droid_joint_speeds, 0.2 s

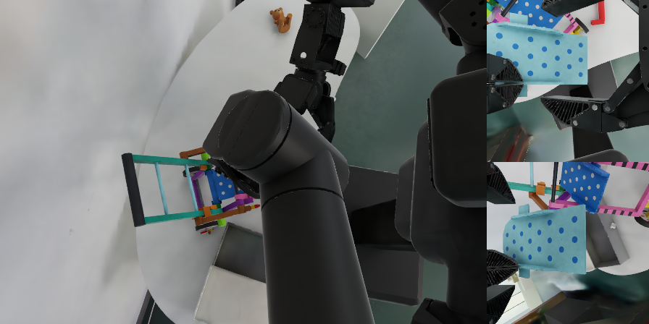R joints -51 -60 30 -135 60 -66 11, 277 -10 362, 5 81 -58, -89 31 35, 96. L joints 36 159 62 -118 80 48 -65, 265 40 363, -36 -2 -93, -89 30 34, 4. Camera 329 160 963, 5 -23 -97, -98 -21 0

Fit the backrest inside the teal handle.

[0.07, -0.24, -0.11, 0.12, -0.21, 0.14, -0.10, 0.48, -0.01, 0.04, -0.05, 0.03, -0.38, -0.17, -0.15, 1.00]
